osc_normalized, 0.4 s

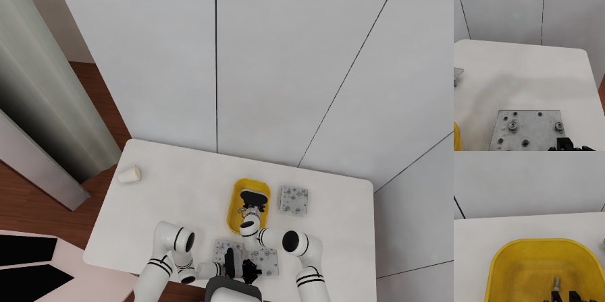R 492 -80 63, 62 -9 -78, -13 -99 0, 16. L 213 -115 59, 14 -80 -59, -98 -17 0, 0. Camera 47 24 1359, 46 3 -89, 11 -99 2

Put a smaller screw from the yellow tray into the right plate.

[0.105, -0.020, -0.128, 0.000, -0.002, -0.001, 0.49, 0.000, -0.002, 0.000, 0.000, 0.000, 0.000, 1.00]
